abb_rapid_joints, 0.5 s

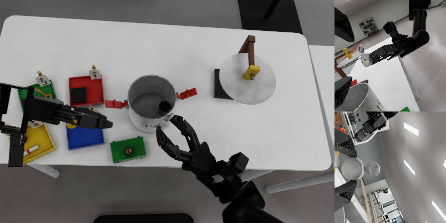R joints -5 -42 60 -91 -54 -48 20, 411 -37 240, 63 71 32, 78 -55 -31, 45. L joints -99 64 -119 -100 -62 -39 37, 398 106 295, -3 -92 -40, 49 34 -80, 61. Camera 168 21 962, 36 -9 -93, -2 -100 8
T_ROB_R: MoveAbsJ [-4.8,-42.2,60.5,-90.7,-54.4,-48.2,19.5], vmax, fine, tool0;
T_ROB_R: g_MoveTo 45.4;
T_ROB_L: MoveAbsJ [-98.8,63.9,-118.7,-100.1,-62.1,-39.4,36.8], vmax, fine, tool0;
T_ROB_L: g_MoveTo 61.2;

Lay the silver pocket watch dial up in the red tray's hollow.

T_ROB_R: MoveAbsJ [-11.1,-35.3,62.7,-85.4,-62.7,-44.2,36.7], vmax, fine, tool0;
T_ROB_R: g_MoveTo 0.0;
T_ROB_L: MoveAbsJ [-98.7,64.0,-118.6,-100.3,-61.9,-39.3,36.7], vmax, fine, tool0;
T_ROB_L: g_MoveTo 62.1;
